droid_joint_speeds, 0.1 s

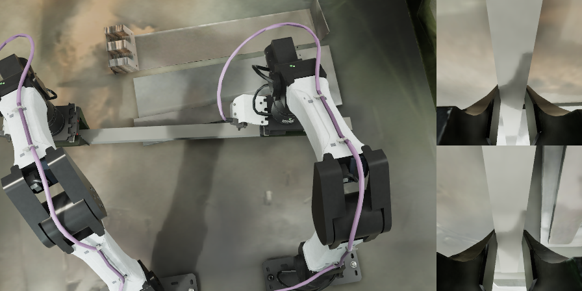R joints 3 101 71 -61 0 -80, 303 -191 58, -2 0 -100, 99 -12 -2, 29. L joints 21 119 92 -64 1 -62, 357 272 41, -3 -3 -100, 99 -12 -2, 29. Camera 18 25 1027, 27 -4 -96, -15 -99 0

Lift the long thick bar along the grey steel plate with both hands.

[-0.23, 0.37, 0.48, -0.09, 0.03, -0.33, 1.00, -0.25, 0.05, 0.10, -0.03, -0.02, -0.39, 1.00]
